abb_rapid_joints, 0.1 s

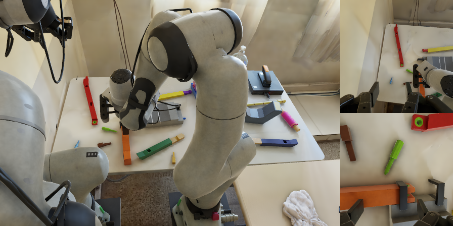R joints 28 13 1 -148 -35 170 -31, 401 58 52, 22 3 -98, 97 8 22, 87. L joints 10 -63 -4 -139 -5 101 2, 312 223 530, 42 4 -90, 9 -100 0, 48. Camera -317 -1 922, 66 -13 -74, -12 -99 7
T_ROB_R: MoveAbsJ [28.2,12.6,1.4,-148.0,-34.6,170.2,-31.1], vmax, fine, tool0;
T_ROB_R: g_MoveTo 87.2;
T_ROB_L: MoveAbsJ [9.7,-62.7,-4.1,-139.1,-4.6,101.2,2.2], vmax, fine, tool0;
T_ROB_L: g_MoveTo 47.6;

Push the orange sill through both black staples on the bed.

T_ROB_R: MoveAbsJ [26.9,17.0,2.6,-144.0,-32.4,168.7,-33.1], vmax, fine, tool0;
T_ROB_R: g_MoveTo 86.6;
T_ROB_L: g_MoveTo 47.7;
